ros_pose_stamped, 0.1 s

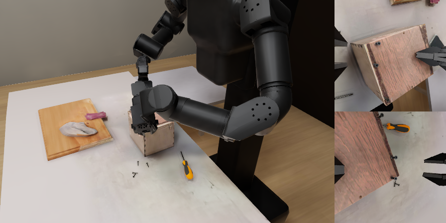R 237 -145 165, 23 60 -76, 93 -36 0, 0. L 306 37 183, -30 -53 -80, -93 35 12, 23. Camera 597 752 749, -39 -75 -53, -89 47 0
right_pose: {position: {x: 0.2372, y: -0.1447, z: 0.1648}, orientation: {x: -0.775, y: -0.531, z: -0.283, w: 0.195}}
right_gripper: {position: 0.0000}
left_pose: {position: {x: 0.3064, y: 0.0365, z: 0.1828}, orientation: {x: 0.556, y: -0.768, z: 0.133, w: 0.290}}
left_gripper: {position: 0.0233}

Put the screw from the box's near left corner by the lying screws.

right_pose: {position: {x: 0.2372, y: -0.1446, z: 0.1648}, orientation: {x: -0.776, y: -0.530, z: -0.282, w: 0.195}}
left_pose: {position: {x: 0.2678, y: 0.0379, z: 0.1976}, orientation: {x: 0.578, y: -0.740, z: 0.174, w: 0.297}}
left_gripper: {position: 0.0237}
